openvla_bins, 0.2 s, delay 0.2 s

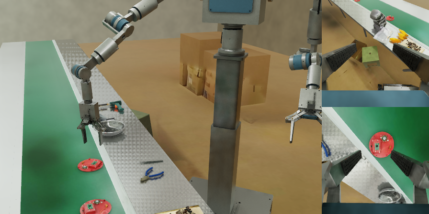R -333 178 1692, 3 93 37, -95 -8 29, 78. L 498 132 1177, -27 88 -40, -92 -12 37, 92. Base. Camera 875, 0 -94 -34

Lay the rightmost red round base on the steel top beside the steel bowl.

128 137 133 127 128 129 213 128 130 129 128 128 128 252 128 128 128
